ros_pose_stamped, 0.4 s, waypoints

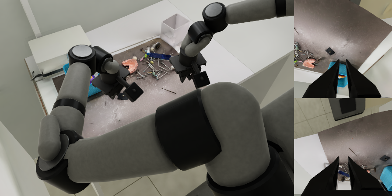R 387 -125 90, -1 -2 -100, 25 97 -3, 24. L 460 114 106, 2 -1 -100, -26 97 -1, 18. Camera -23 328 811, 47 -34 -81, -58 -81 0
right_pose: {position: {x: 0.3873, y: -0.1250, z: 0.0900}, orientation: {x: -0.125, y: -0.992, z: 0.012, w: 0.004}}
right_gripper: {position: 0.0235}
left_pose: {position: {x: 0.4602, y: 0.1145, z: 0.1059}, orientation: {x: -0.132, y: 0.991, z: -0.005, w: 0.010}}
left_gripper: {position: 0.0177}

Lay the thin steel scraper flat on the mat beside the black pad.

right_pose: {position: {x: 0.4177, y: -0.0941, z: 0.0482}, orientation: {x: 0.167, y: -0.986, z: 0.004, w: -0.001}}
right_gripper: {position: 0.0238}
left_pose: {position: {x: 0.3965, y: 0.2023, z: 0.1252}, orientation: {x: -0.121, y: 0.993, z: -0.001, w: 0.006}}
left_gripper: {position: 0.0191}
